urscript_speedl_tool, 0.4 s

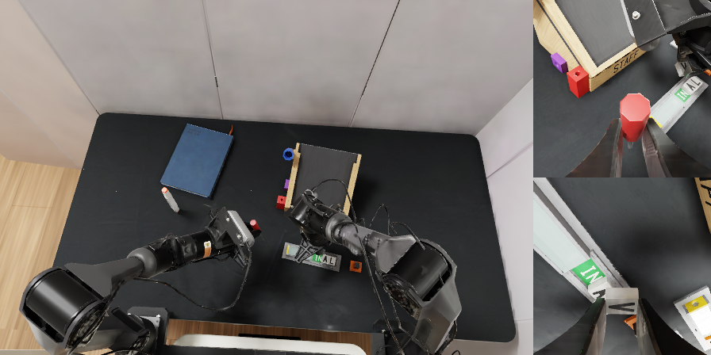R 152 945 242, 28 96 -5, 68 -16 72, 21. L -25 870 257, 75 54 38, 54 -16 -83, 14. Camera 1012, 1 91 41, 100 -1 0

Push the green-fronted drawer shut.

speedl(in_tool([0.020, -0.063, 0.023, -0.28, 0.00, -0.91]), a=5) # right
rq_move(216) # right
speedl(in_tool([0.000, 0.000, 0.000, 0.00, 0.00, 0.00]), a=5) # left
rq_move(255) # left
